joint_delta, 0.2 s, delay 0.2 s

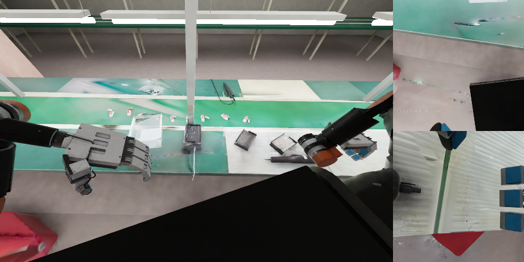R joints -37 27 132 96 36 -111 -2, 293 -861 79, -9 -4 -100, 71 70 -9, 65, tips -100 -54 143, -116 -136 144, -88 -150 140, -62 -169 138. L joints -144 -77 -63 96 -87 -97 -143, 367 205 269, 6 50 -86, 40 -81 -44, 135, tips -104 39 146, -152 197 132, -122 214 131, -90 226 131. Torso joints 511. Base. Head -17 49. Camera 128 -19 696, 62 -19 -76, -30 -95 0

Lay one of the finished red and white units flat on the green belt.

R500500500500500500500502m500500500 L500500500500500500500501t500501500i500500500m500500500r500500500 B518492500 E500499
